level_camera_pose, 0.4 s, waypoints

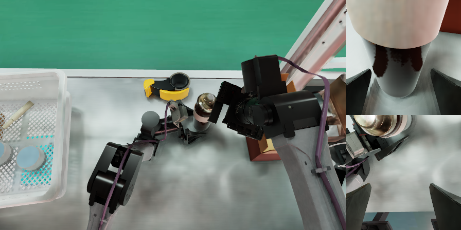R 145 544 235, -11 89 45, 93 25 -28, 86. L 103 756 329, 98 -4 21, 21 -5 -98, 87. Camera 786, 0 90 43, 100 0 0
R536636309489589545593525472086 L526689332598496521521495402087

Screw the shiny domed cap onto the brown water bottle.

R536636309490589544593524472087 L513681330598493520520499402087
